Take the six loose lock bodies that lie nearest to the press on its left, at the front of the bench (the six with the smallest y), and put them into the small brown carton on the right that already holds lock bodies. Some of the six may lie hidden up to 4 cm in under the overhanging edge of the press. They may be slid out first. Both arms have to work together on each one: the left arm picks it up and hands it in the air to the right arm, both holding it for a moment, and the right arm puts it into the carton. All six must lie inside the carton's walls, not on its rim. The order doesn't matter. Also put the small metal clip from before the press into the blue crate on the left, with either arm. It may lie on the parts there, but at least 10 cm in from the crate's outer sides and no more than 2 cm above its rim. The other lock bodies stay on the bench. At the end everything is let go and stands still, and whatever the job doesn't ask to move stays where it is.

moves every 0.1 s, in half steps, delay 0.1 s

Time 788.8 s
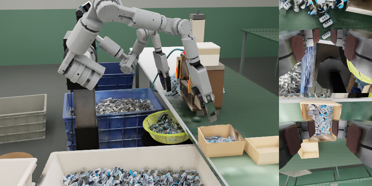C520 R586653578532594513485492598053e474528541 L552685763523597508529501404038e490637797

hold
L500500500500500500508
hold
hold
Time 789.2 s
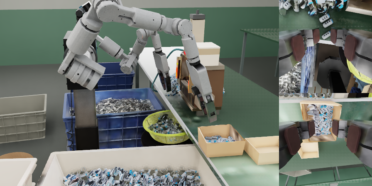C520 R586653578532594513485492598053e474528541 L552685763523597508529501404036e490637797

hold
L500500500500500500506
hold
hold
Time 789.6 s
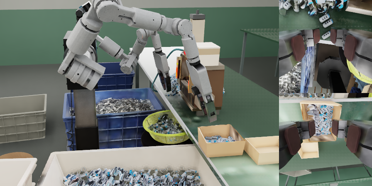C520 R586653578532594513485492598051e474528541 L552685763523597508529501404036e490637797

L500500500500500500505
L500500500500500500505
hold
L500502500502494500500e501502490
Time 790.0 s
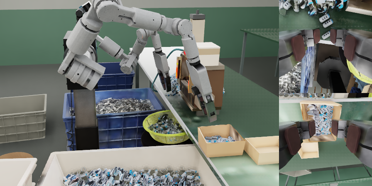C520 R586653578532594513485492598052e474528541 L552685763523597508529501404034e490637797

L503504496505478495507e500506470
L506504489508464489500e499512449
L504502484510460485500e499514435
L503496482509464483500e496512441
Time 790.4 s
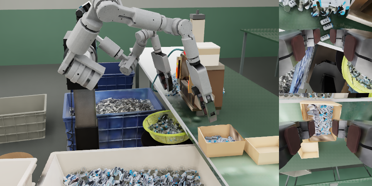C520 R586653578532594513485492598053e474528541 L554684762527595517548502412033e490638790

L500494484504478488508e498508461
L499496492501494496500e498502484
hold
hold
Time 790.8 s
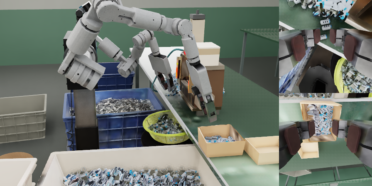C520 R586653578532594513485492598052e474528541 L554683760531592524559501419033e490639783

L500500500500500500507
hold
hold
hold
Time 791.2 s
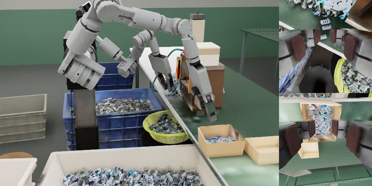C520 R586653578532594513485492598051e474528541 L554683760531592524559501419033e490640783

L500500500500500500507
hold
hold
hold
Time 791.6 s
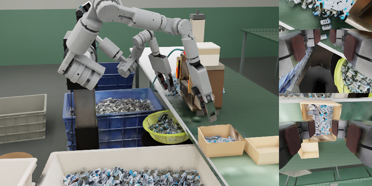C520 R586653578532594513485492598052e474528541 L554683760531592524559501419033e490640783

L500500500500500500507
hold
hold
hold
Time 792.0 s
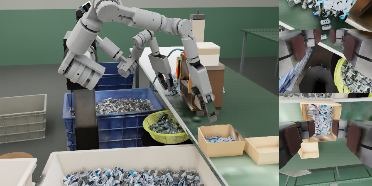C520 R586653578532594513485492598053e474528541 L554683760531592524559501419033e490640783

L500500500500500500509
hold
hold
hold
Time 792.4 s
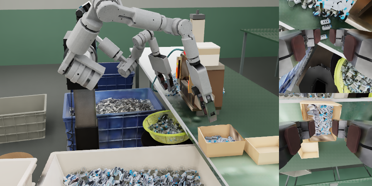C520 R586653578532594513485492598052e474528541 L554683760531592524559501419033e490640783

L500500500500500500508
hold
hold
hold
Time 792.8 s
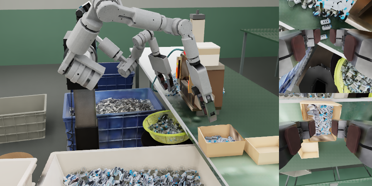C520 R586653578532594513485492598052e474528541 L554683760531592524559501419033e490640783

L500500500500500500508
hold
hold
L500500500500500500505
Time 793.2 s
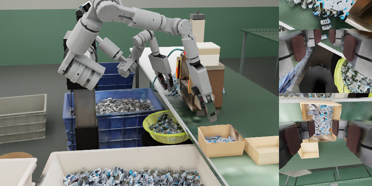C520 R586653578532594513485492598053e474528541 L554683760531592524559501419034e490640783

L500500500500500500505
hold
hold
L500500500500500500506
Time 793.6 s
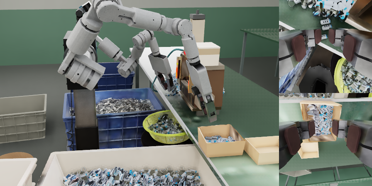C520 R586653578532594513485492598052e474528541 L554683760531592524559501419034e490640783

hold
hold
hold
L500500500500500500508
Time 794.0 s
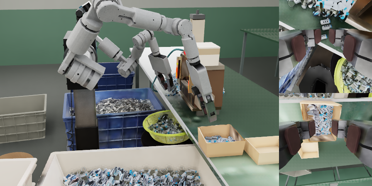C520 R586653578532594513485492598051e474528541 L554683760531592524559501419036e490640783

hold
hold
L500500500500500500505
L500500500500500500505
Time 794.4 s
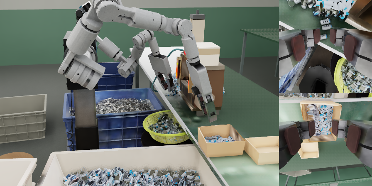C520 R586653578532594513485492598053e474528541 L554683760531592524559501419038e490640783

hold
hold
L500500500500500500505
hold
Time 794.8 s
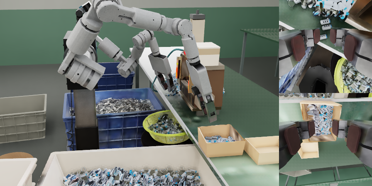C520 R586653578532594513485492598052e474528541 L554683760531592524559501419039e490640783

hold
hold
L500500500500500500507
hold
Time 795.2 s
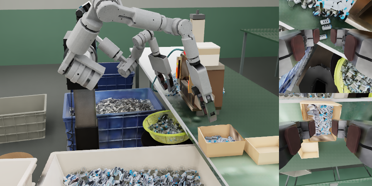C520 R586653578532594513485492598051e474528541 L554683760531592524559501419040e490640783

hold
hold
L500500500500500500507
hold
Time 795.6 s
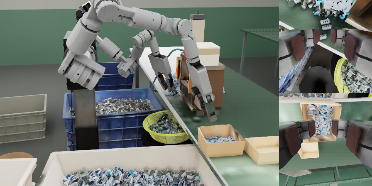C520 R586653578532594513485492598052e474528541 L554683760531592524559501419040e490640783

hold
hold
L500500500500500500508
hold
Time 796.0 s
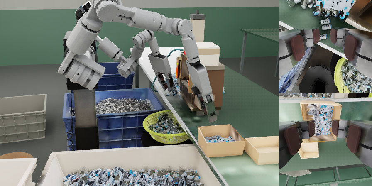C520 R586653578532594513485492598053e474528541 L554683760531592524559501419040e490640783

hold
hold
L500500500500500500508
L502502500500500500481
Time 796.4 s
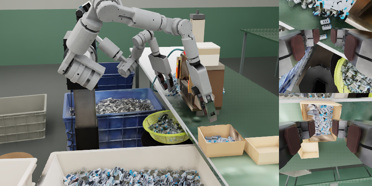C520 R586653578532594513485492598052e474528541 L554683760531592524559501419040e490640783

L502502502500500500481
L507510505
L513520506
L515524508
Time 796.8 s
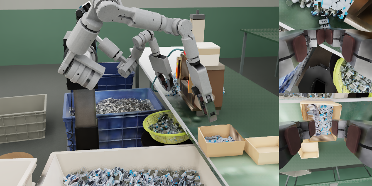C520 R586653578532594513485492598052e474528541 L555685759531592523559500419016e490640783

L509514507
L503510505
L504512501
L504512501e501498510
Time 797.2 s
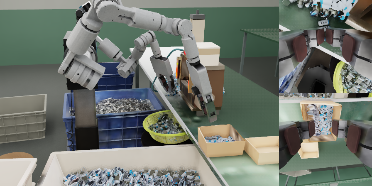C520 R586653578532594513485492598053e474528541 L557688760531592523559500420017e489641785

L502510502e501498510
L500508502
L500508500
L500506500
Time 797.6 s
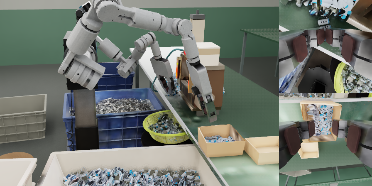C520 R586653578532594513485492598052e474528541 L557690760531592523559501419017e489642786

L500504500
L505504491
L509502483
L504500488
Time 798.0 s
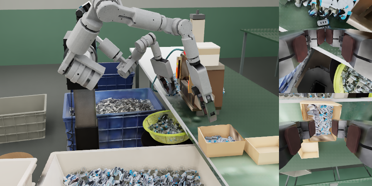C520 R586653578532594513485492598051e474528541 L558690760531592524559501420017e489642786

L504500488
L506500485
L506500485
L503498492
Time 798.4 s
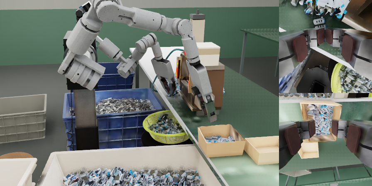C520 R586653578532594513485492598052e474528541 L559691757531592524559501420017e490641784

L500496498
L500488500
L500482500
L502478498502500500521
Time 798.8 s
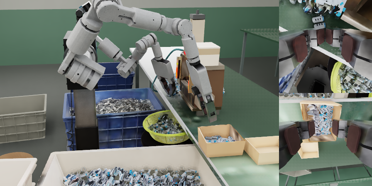C520 R586653578532594513485492598053e474528541 L558690756530592524559501419017e490640783

L503472496500500500521
L503478496500500498506e509478505
L503490496e507484507
L503492496
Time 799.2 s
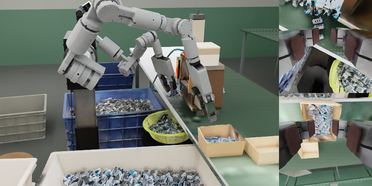C520 R586653578532594513485492598052e474528541 L558686755530592524559502420039e491636782

L502496498
L500498500500500500505
L500500500500500500505
hold
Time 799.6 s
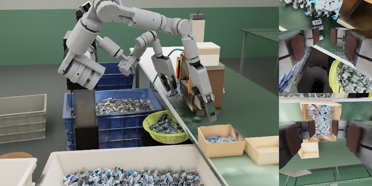C520 R586653578532594513485492598052e474528541 L559685755531592524559501419041e492635782

hold
hold
L500500500500500500506
hold
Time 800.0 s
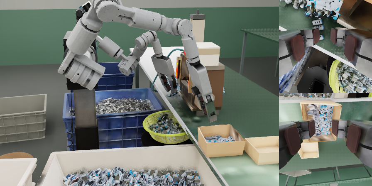C520 R586653578532594513485492598053e474528541 L559685755531592524559501419041e492635782

hold
hold
L500500500500500500507
hold
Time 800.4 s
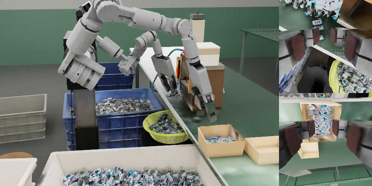C520 R586653578532594513485492598053e474528541 L559685755531592524559501419040e492635782

hold
hold
L500500500500500500508
hold
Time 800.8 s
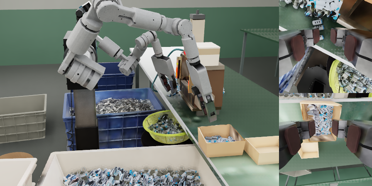C520 R586653578532594513485492598051e474528541 L559685755531592524559501419040e492635782

hold
L500500500500500500505
L500500498500500500506
hold
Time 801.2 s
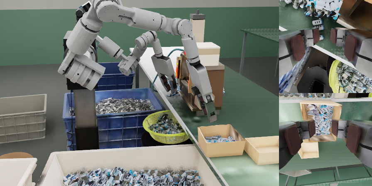C520 R586653578532594513485492598052e474528541 L559685755531592524559501419040e492635782

hold
hold
L500500500500500500505
hold
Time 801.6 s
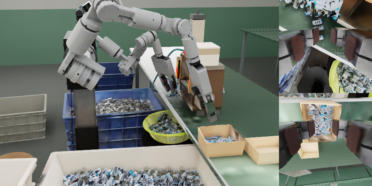C520 R586653578532594513485492598053e474528541 L559685755531592524559502420040e492635782

hold
L500500500500500500507
hold
hold
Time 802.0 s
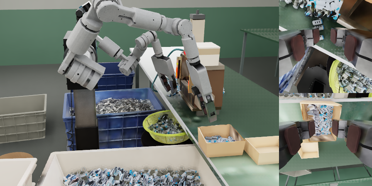C520 R586653578532594513485492598052e474528541 L559685755531592524559502420038e492635782

hold
L500500500500500500507
hold
hold
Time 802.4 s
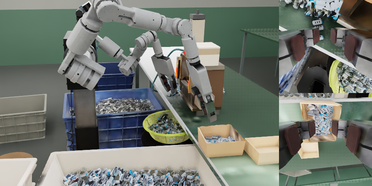C520 R586653578532594513485492598052e474528541 L559685755531592524559501420036e492635782

hold
L500500500500500500507
hold
hold
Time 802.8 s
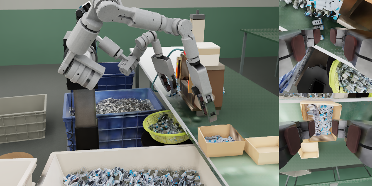C520 R586653578532594513485492598053e474528541 L559685755531592524559501420034e492635782

L500500500500500500508
hold
hold
hold
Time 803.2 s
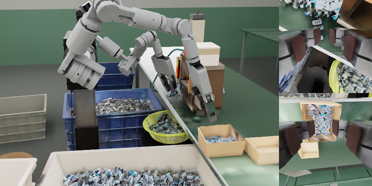C520 R586653578532594513485492598052e474528541 L559685755531592524559501420033e492635782

L500500500500500500506
hold
hold
hold
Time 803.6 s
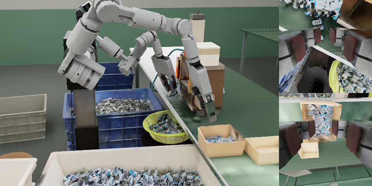C520 R586653578532594513485492598052e474528541 L559685755531592524559501420033e492635782

L500500500500500500508
hold
hold
L500500500500500500505
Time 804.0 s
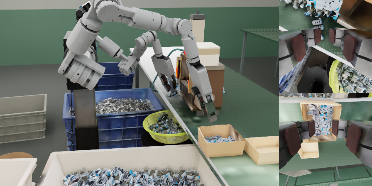C520 R586653578532594513485492598053e474528541 L559685755531592524559501420033e492635782

L500500500500500500505
hold
hold
L500500500500500500505
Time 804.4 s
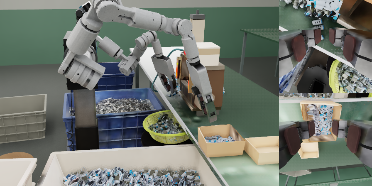C520 R586653578532594513485492598053e474528541 L559685755531592524559501420033e492635782

L500500500500500500506
hold
hold
L500500500500500500506
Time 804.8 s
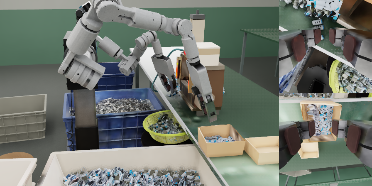C520 R586653578532594513485492598052e474528541 L559685755531592524559501420034e492635782

L500500500500500500505
hold
hold
L500500500500500500505
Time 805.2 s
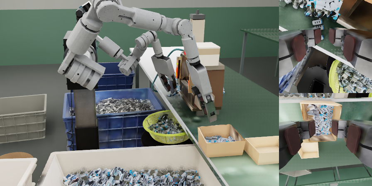C520 R586653578532594513485492598052e474528541 L559685755531592524559501420035e492635782

hold
hold
hold
L500500500500500500508
